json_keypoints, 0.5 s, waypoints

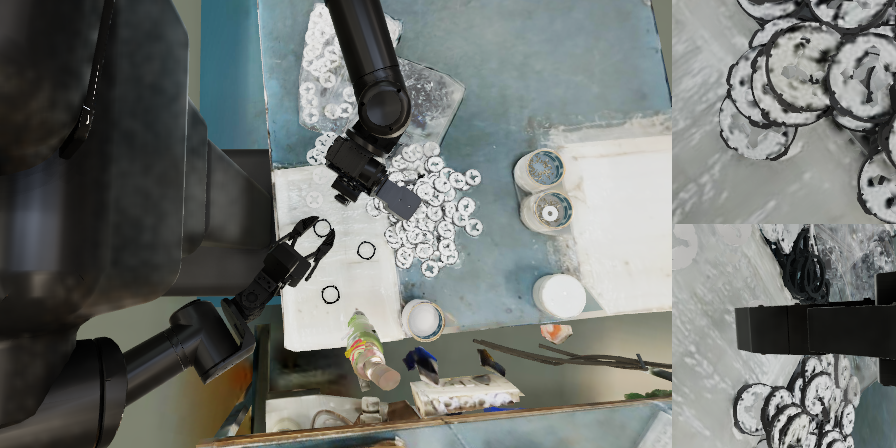R 213 -56 24, 56 66 -50, 77 -64 0, 37. L 278 28 23, -1 0 -100, -58 -82 1, 35. Camera 245 -121 837, 0 9 -100, 100 0 0
{"right": {"points": [146.0, -135.3, 84.5, 190.9, -37.6, 24.1, 234.5, -74.2, 24.1]}, "left": {"points": [279.1, 29.0, 142.6, 262.4, 5.9, 22.8, 294.3, 51.1, 22.4]}}

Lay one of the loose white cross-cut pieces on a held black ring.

{"right": {"points": [179.4, -92.8, 101.3, 223.4, 4.1, 41.3, 260.1, -23.5, 41.1]}, "left": {"points": [268.3, 31.5, 191.9, 254.9, 12.3, 72.1, 281.1, 49.5, 71.8]}}
